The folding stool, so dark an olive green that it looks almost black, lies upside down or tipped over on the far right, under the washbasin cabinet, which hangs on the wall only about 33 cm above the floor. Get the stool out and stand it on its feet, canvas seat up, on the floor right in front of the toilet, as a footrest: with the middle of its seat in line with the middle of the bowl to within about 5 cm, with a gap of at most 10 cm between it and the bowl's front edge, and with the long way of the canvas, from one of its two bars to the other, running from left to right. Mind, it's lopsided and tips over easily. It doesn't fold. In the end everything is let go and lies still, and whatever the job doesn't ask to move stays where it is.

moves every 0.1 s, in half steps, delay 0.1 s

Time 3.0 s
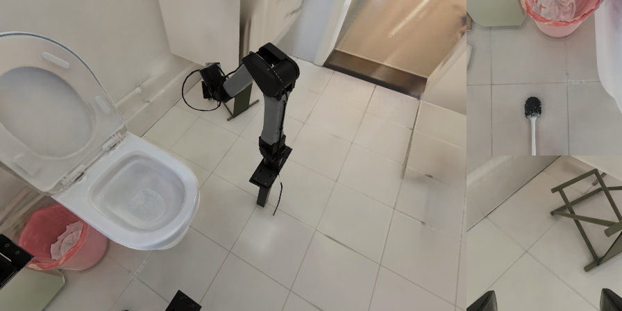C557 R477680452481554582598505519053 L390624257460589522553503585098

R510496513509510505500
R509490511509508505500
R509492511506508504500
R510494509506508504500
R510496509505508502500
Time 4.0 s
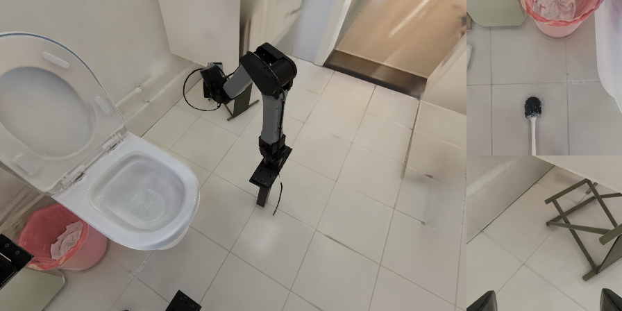C557 R478679454484550585599507515053 L390624257460589522553503585098

hold
R515512520505492485500
R531524544508484473500
R542534561513476462500
R537532563516468459500
R525522561519460457500
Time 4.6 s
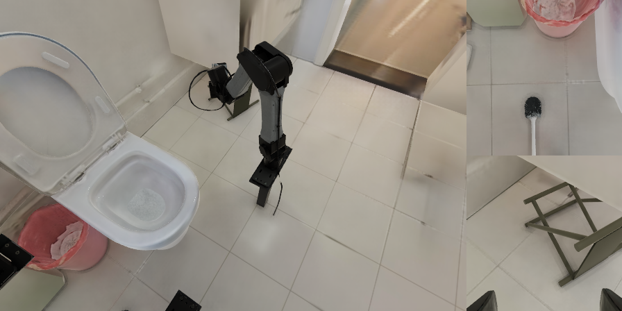C557 R487687462489551586598492517053 L390624257460589522553503585098

R519514561522458459500
R520510563524456458500
R521510563526456457500
R521508563528456458500
R518502566531456459500
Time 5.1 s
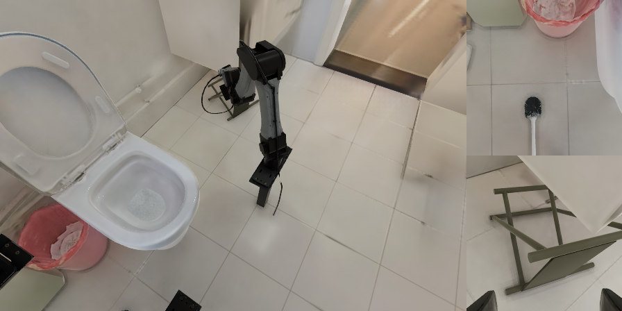C557 R498696473487548587588465533053 L390624257460589522553503585098

R519498568533456460500
R518494570535456460500
R521498567535456460500
R521502567535456460500
R521506567535456460500
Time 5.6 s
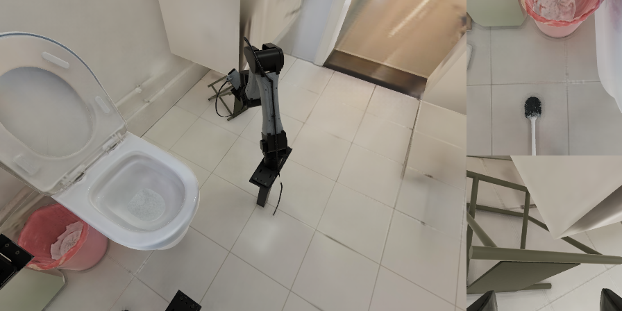C557 R509703484482541589570441541053 L390624257460589522553503585098

R521510567535456460500
R504498546529464471500
R505502543529464471500
R508508546531464470500
R502508542526468474500
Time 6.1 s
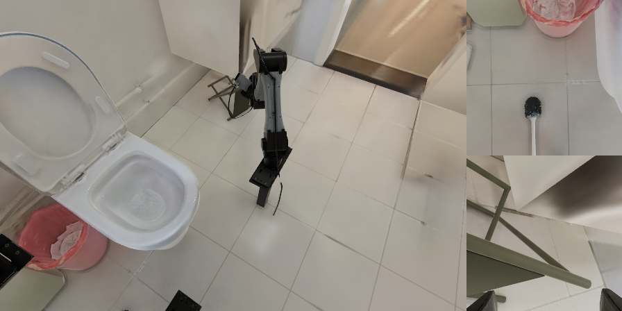C557 R517708494474532591549423541053 L390624257460589522553503585098

R515518541525470472500
R517520543526468470500
R508512540525470477500
R516522539524470475500
R516528539527468472500
